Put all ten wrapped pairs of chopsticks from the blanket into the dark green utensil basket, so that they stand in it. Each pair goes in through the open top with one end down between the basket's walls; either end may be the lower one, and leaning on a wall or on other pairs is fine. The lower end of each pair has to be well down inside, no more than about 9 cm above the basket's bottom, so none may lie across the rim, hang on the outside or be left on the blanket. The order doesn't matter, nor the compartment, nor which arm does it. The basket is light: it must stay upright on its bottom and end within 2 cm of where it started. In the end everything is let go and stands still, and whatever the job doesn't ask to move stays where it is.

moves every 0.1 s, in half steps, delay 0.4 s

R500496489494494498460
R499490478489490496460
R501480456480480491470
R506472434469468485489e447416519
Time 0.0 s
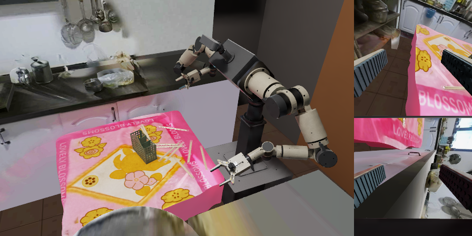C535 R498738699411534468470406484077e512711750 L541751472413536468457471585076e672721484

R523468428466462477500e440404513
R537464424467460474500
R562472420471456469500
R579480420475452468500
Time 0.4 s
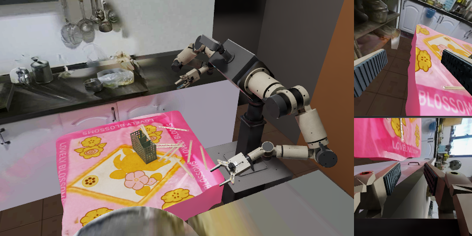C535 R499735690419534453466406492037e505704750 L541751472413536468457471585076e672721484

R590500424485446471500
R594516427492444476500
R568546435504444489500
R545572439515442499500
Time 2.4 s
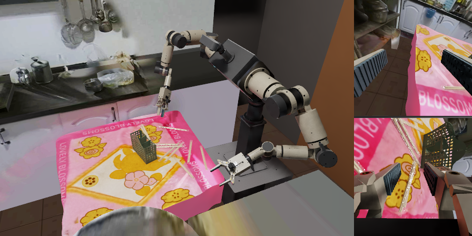C535 R467752616477566429445431453037e493636676 L541751472413536468457471585076e672721484

R434484483488566462500
R452498498486570457500
R473514512489568452500
R489524519490566450500
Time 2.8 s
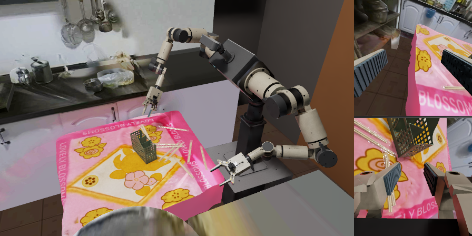C535 R445744605461570440419443486037e494633678 L541751472413536468457471585076e672721484

R506534525492566451500
R519542530496566452500
R535546533498564451500
R549548536501564449500
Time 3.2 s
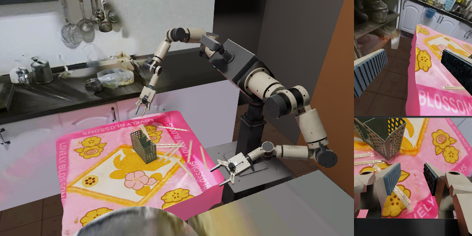C535 R435745607459580456411475538037e491636681 L541751472413536468457471585076e672721484

R560546540507564451500
R568546541508562452500
R577542540512562453500e487550506
R585538541517562453500e487554508
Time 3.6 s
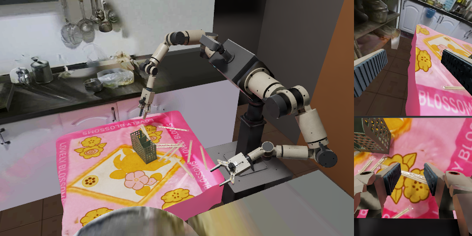C535 R441755614475593472440508579037e490642678 L541751472413536468457471585076e672721484

R580526532515554458500
R574518530517546464500
R550512522512530477500
R528510512507516487500
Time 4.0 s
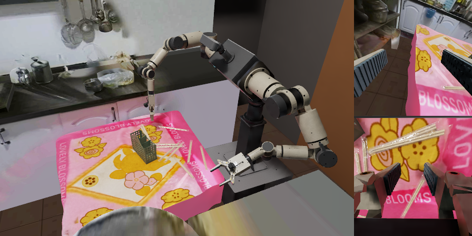C535 R458764624501599487491513599037e488651677 L541751472413536468457471585076e672721484

R515504505505508493500e497518508
Re497512508
R501500496
hold
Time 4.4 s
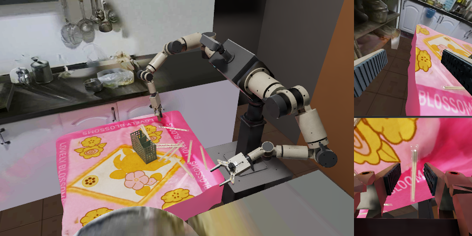C535 R471768630521597493522502597037e487657677 L541751472413536468457471585076e672721484

hold
hold
R505516498
R510530497
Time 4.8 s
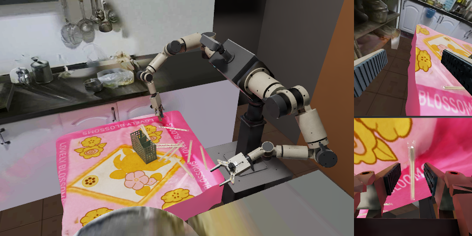C535 R472768630523597494524500597037e487660678 L541751472413536468457471585076e672721484

R514544496
R514554496
R514548496e502546505
R511540498e502542507
R508526494
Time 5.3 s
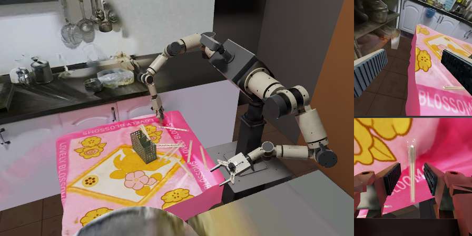C535 R473773629523597494524500597037e487663678 L541751472413536468457471585076e672721484

R505518498
R503510499500500500471
R502504501500500500471
R500500500500500500483
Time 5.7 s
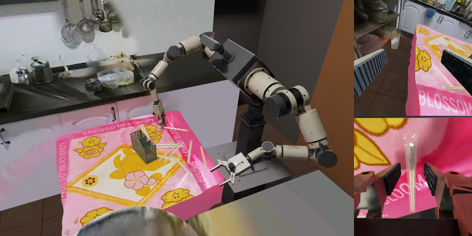C535 R476782629523597494524500597037e488671678 L541751472413536468457471585076e672721484

hold
hold
hold
R501490496497500501500 L496502499492502499460
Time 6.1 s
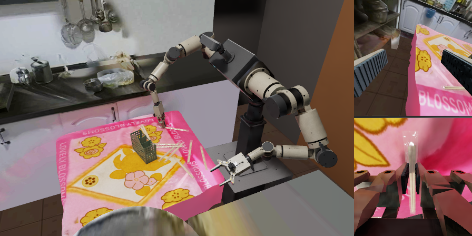C535 R476784628523597494524500597010e488673677 L541751472413536468457471585076e672721484

R501480490497500503500 L491506495482504498460
R497452473490496509500 L480510497461508495469
R494428458485490514500 L470514500445512493487
R483408441478480520500 L456514516435518492500
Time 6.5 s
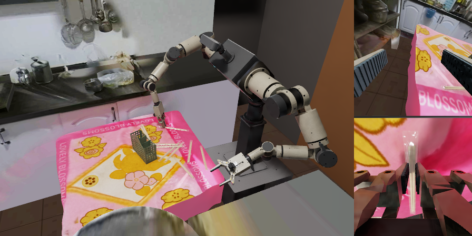C535 R476784628523597494524500597010e488671677 L541751472412536467457473586072e672721484

R475398427471472524500 L444512533426526489500
R470398424469466527500 L437510552425530491500
R465402420468464531500 L435510564429532492500
R463404417468462536500 L432514572431534491500
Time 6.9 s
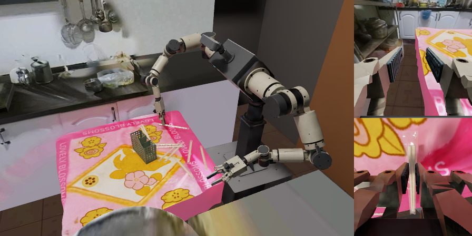C535 R475772621515598486518511598010e487660680 L535753472411527464464506593037e667725485

R463406417470460538500 L431514575431536491500
R462410416471460541500 L433516576431538491500
R460412416472462543500 L436520575431538491500
R460414416473462546500 L438522567431538491500
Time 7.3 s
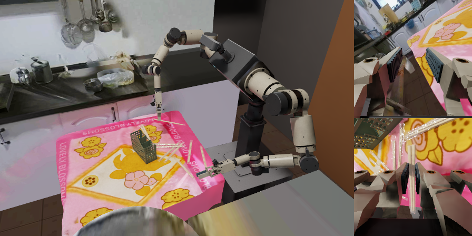C535 R468750603500593464486536592010e487645684 L521756485405516474488560579037e656731484

R458416415474464550500 L439522564433540491500
R457422413477466553500 L443520552436540490500
R457424411481468555500 L449518542436538490500e466522549
R463438419482474551500 L458512530435538492500
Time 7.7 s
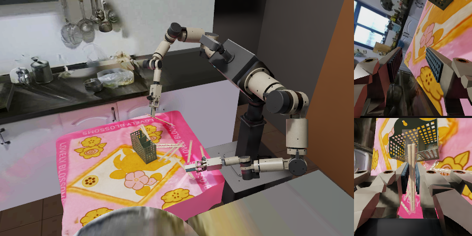C535 R459729584485580442445543572010e488641686 L507760502401515495513593535037e644735482

R466452429484480545500 L464512523438538491500
R477478452487490530500 L472506513438542491500
R487496470488498515500 L480498508435548492500
R495500485494498506500 L495494502436550495500
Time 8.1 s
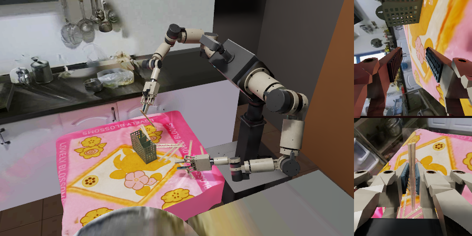C535 R450713566474562426417526550010e488644684 L496765513404525514523596485037e634738485

L504490499439552493500
L519492494441556494500e439448426
L531490492444560495500
L543494486447564494500
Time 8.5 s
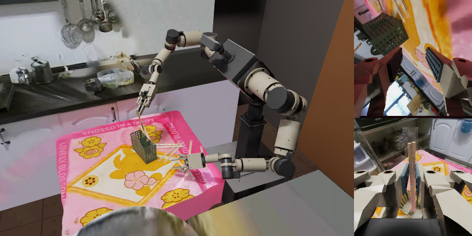C535 R444707555468546417409509540010e488653680 L491768518415543529515574434037e622736481

L552496484451566495500
L559500476455566495500
L565502472458568494500
L561504471466562494500
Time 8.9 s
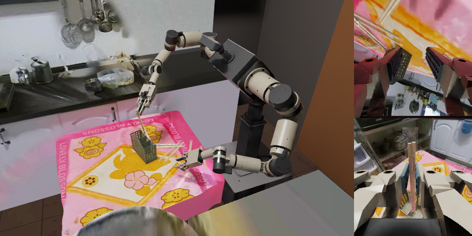C535 R444707554468545417409509539010e488654680 L498767518437567540475531408037e607725465

L553504470474554495500
L537504479482536496500
L520500486491522497500
L511500493496510499500
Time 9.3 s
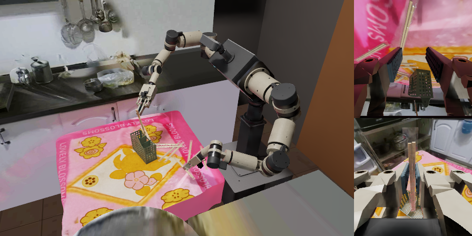C535 R444707554468545417409509539010e488654680 L511768514460582541435506425037e600716458

hold
hold
hold
hold
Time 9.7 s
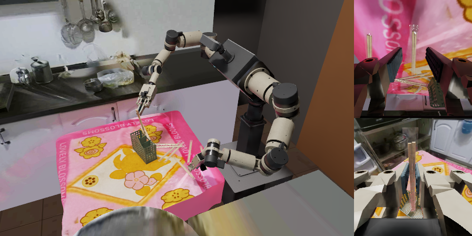C535 R444707554468545417409509539010e488654680 L520769509476589539415500448037e597711455

R502516501 L495514507
R502530501 L490528511
R503560503 L488542517
R507584505 L488550521
R509590505 L491544518e496530530
R509590505 L492536516e498528531
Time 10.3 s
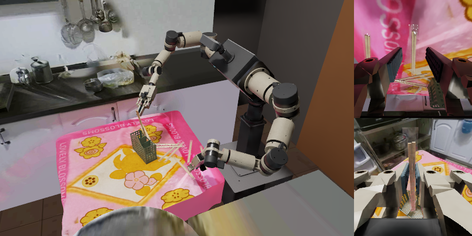C535 R444709554468545417409509540010e487657680 L519771509476589539415500447037e596712456

R509576505 L495526515
R505556504e507546498 L497516509
R503536503e507528498 L499510504500500500471
R504524501 L499504502500500500471
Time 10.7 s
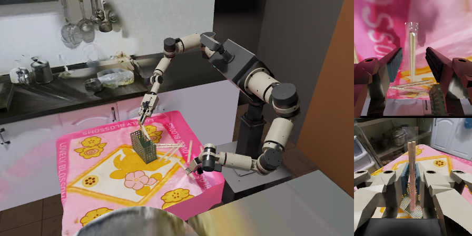C535 R446727555468545417408508539010e487668680 L516780513476589538415500447037e595716461

R502510501 L499502502500500500482
hold
L500500500e501506509
hold
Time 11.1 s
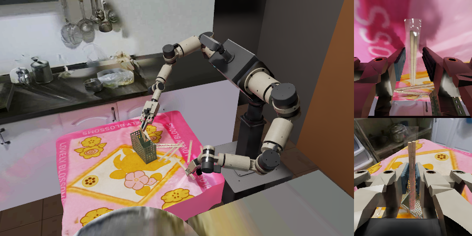C535 R447737556468545417409509539010e488678680 L516784515476589539415500447018e595718463

hold
hold
hold
hold
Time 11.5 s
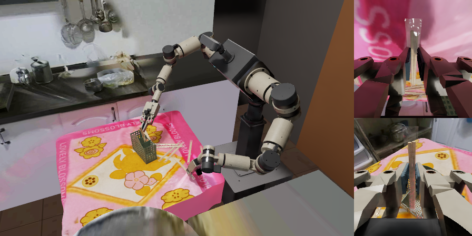C535 R447738556468545417409509539010e489679680 L516784515476589538415500447009e595719464

hold
hold
R500502500500502500513 L494486500497506501500
R500504500500502500513 L489474500495512502500
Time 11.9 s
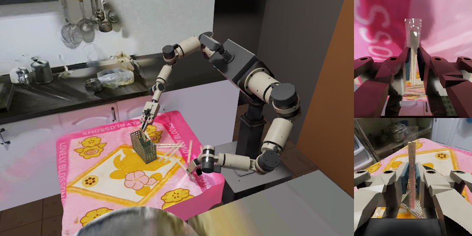C535 R447738556468545417409509539010e489679680 L516784515476589539415500447010e595719464

R503498503502498501509 L473446505488524509500
R503492510 L459422509483536513500
R505482521 L443404516474546520500
R509476529 L436396524468552525500
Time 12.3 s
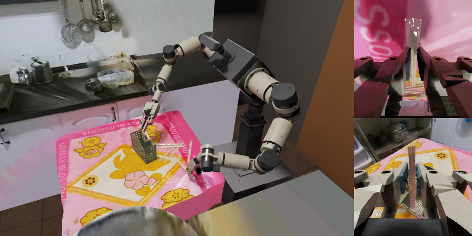C535 R447738556468545417409509540013e489679680 L515782515476589538414499449010e594718464

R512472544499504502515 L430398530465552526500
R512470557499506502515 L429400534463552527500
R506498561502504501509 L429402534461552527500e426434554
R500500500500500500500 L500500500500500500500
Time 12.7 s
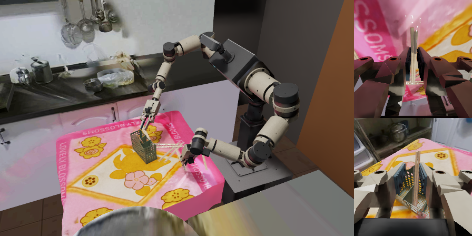C535 R448736559468546417409509539021e487672682 L506764517477593530404482481008e579707466

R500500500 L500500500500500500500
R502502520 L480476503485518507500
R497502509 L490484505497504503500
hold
